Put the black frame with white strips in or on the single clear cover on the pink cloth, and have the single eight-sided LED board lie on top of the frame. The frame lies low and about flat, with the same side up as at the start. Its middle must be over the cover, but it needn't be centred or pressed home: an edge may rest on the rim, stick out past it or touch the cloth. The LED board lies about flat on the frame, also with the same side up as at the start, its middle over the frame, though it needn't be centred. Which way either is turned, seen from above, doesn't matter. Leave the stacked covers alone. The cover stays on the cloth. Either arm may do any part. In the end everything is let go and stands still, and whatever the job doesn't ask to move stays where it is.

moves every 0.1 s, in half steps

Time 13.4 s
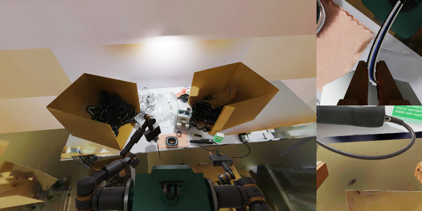C548 R619787374499561579600500502072e632776247 L493780394522595476426500433005e443743350

L565500506502474501500
L586500509502466501500
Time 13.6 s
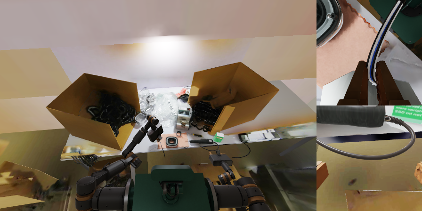C548 R619787374499561579600500502072e632776247 L502780395525595480436500423005e448741348

L598498509500462500500
L603498509500458500500
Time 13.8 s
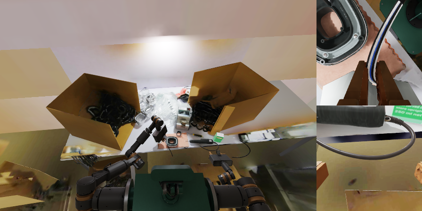C548 R619787374499561579600500502072e632776247 L514780396527595484450500414005e454738347

L606498509500458497500
L606498509500458497500
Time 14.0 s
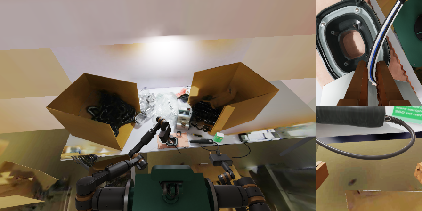C548 R619787374499561579600500502072e632776247 L525780398531595489465500406005e460735345

L590500507500466497500
L575500504498472496500
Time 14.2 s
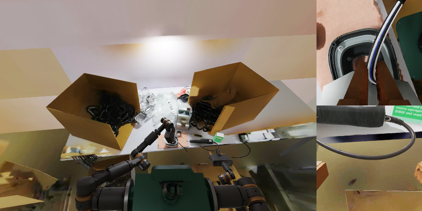C548 R619787374499561579600500502072e632776247 L535780399533594493478500403005e465731344

L553510502497480498500
L535520504498488499500
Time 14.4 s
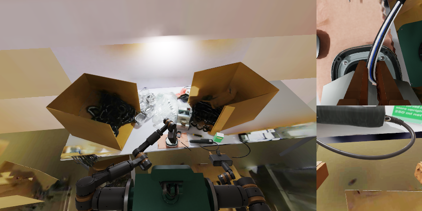C548 R619787374499561579600500502072e632776247 L540782399534594494484500401005e467728343

L517522500500492500500
L506522499
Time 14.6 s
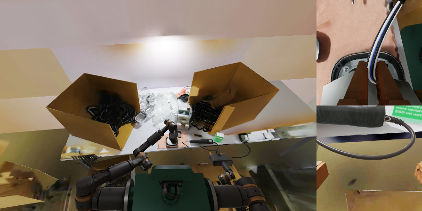C548 R619787374499561579600500502072e632776247 L541784400534594496487500401005e468728343

L503518500
L500514500
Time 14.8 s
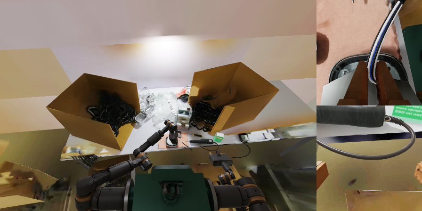C548 R619787374499561579600500502072e632776247 L541785400535594496487500401005e468728343

L500510500500500500529
L500506500500500500529
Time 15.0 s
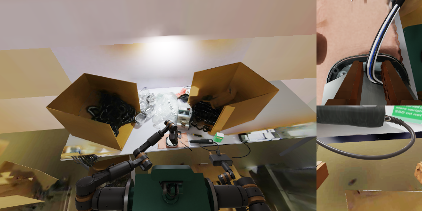C548 R619787374499561579600500502072e632776247 L542786400535594496487500401019e468728343

L500502500500500500521e491504506
L498500499500500500509e491502506
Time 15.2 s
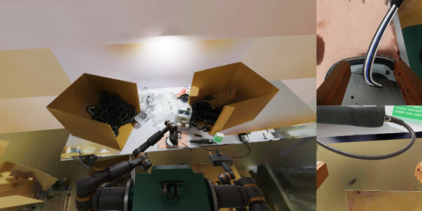C548 R619787374499561579600500502072e632776247 L542787399535594495487500401035e467728344

hold
hold
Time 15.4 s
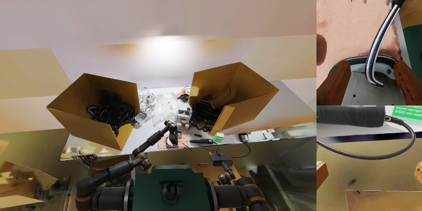C548 R619787374499561579600500502072e632776247 L542786400535594496487501401035e467729344

hold
hold
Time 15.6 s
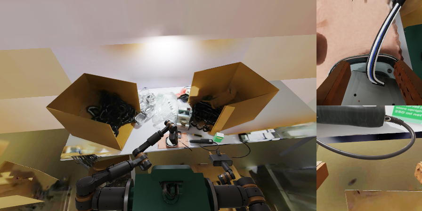C548 R619787374499561579600500502072e632776247 L542786400535594496487501401035e467729344

hold
L500476500
L500454500
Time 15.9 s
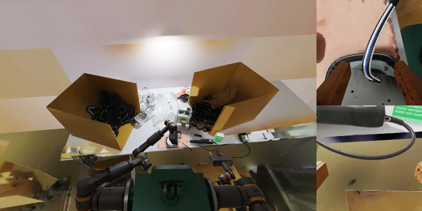C548 R619787374499561579600500502072e632776247 L541784399534594495487500401035e467729344

L489432484
L476416469
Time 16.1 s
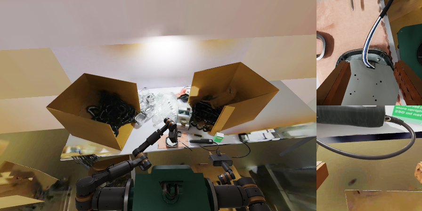C548 R619787374499561579600500502072e632776247 L539774397534594496487500401035e467730343

L467444458
L458474446
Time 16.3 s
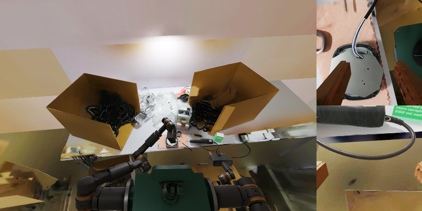C548 R619787374499561579600500502072e632776247 L535769392535594496487501401035e467735341

L468488453
L476496465
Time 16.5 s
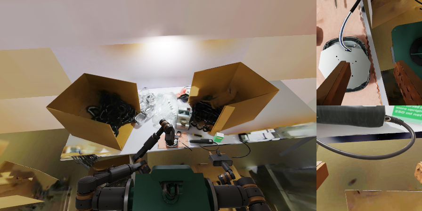C548 R619787374499561579600500502072e632776247 L532768387535594496487501401035e466740338

L488498483e488518496
L498500496e491504506
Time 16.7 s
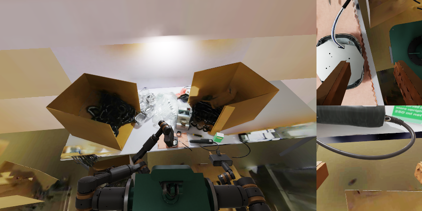C548 R619787374499561579600500502072e632776247 L531768386535594495487500401035e465742338

hold
hold
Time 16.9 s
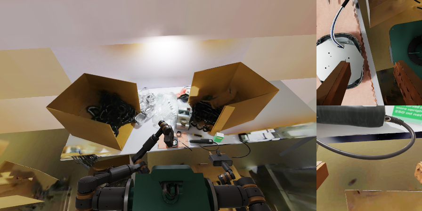C548 R619787374499561579600500502072e632776247 L530768386535594495487500401035e464742338

hold
hold
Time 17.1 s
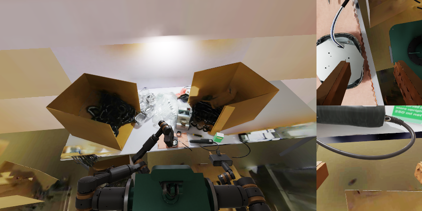C548 R619787374499561579600500502072e632776247 L530768386535594495487500401035e464742338

hold
hold
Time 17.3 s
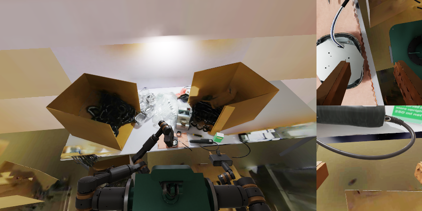C548 R619787374499561579600500502072e632776247 L530768386535594495487500401035e464742338

hold
hold
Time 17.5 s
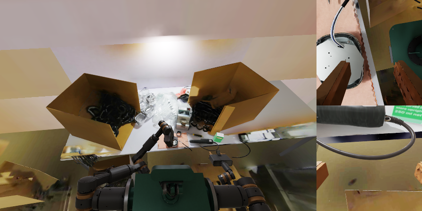C548 R619787374499561579600500502072e632776247 L530768386535594495487500401035e464742338

hold
hold
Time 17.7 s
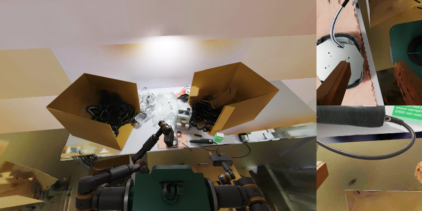C548 R619787374499561579600500502072e632776247 L530768386535594495487500401035e464742338

hold
hold
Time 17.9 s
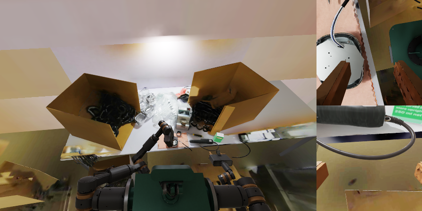C548 R619787374499561579600500502072e632776247 L530768386535594495487500401035e464742338

done
